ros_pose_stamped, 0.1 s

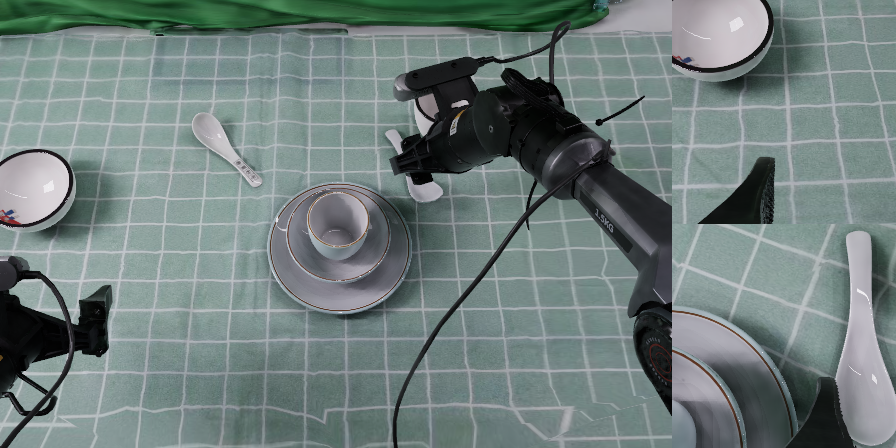R 437 -102 89, 34 21 -91, 39 -92 -7, 51. L 231 289 148, 72 -2 -69, -3 -100 0, 98. Camera 22 1 761, 43 1 -90, 3 -100 0
right_pose: {position: {x: 0.4365, y: -0.1023, z: 0.0891}, orientation: {x: -0.960, y: -0.187, z: -0.194, w: 0.072}}
right_gripper: {position: 0.0508}
left_pose: {position: {x: 0.2308, y: 0.2894, z: 0.1476}, orientation: {x: 0.919, y: -0.013, z: 0.394, w: 0.005}}
left_gripper: {position: 0.0977}

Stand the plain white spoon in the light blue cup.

right_pose: {position: {x: 0.4359, y: -0.1018, z: 0.0890}, orientation: {x: -0.960, y: -0.188, z: -0.193, w: 0.074}}
right_gripper: {position: 0.0503}
left_pose: {position: {x: 0.2303, y: 0.2961, z: 0.1514}, orientation: {x: 0.913, y: 0.000, z: 0.407, w: 0.000}}
left_gripper: {position: 0.0986}
